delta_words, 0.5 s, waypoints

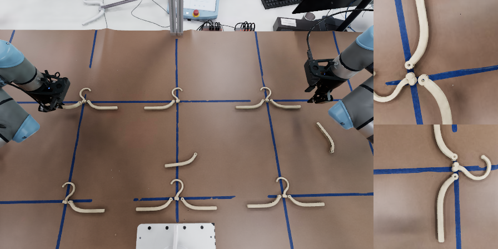R 496 692 389, 0 100 0, 1 0 100, 45. L -491 750 365, -5 100 0, -15 0 -99, 11. Camera 798, 2 93 36, 100 -2 0

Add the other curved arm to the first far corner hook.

R right 0 tipaway 0 close 1 L left 6 down 3 away 3 ccw 12 close 11
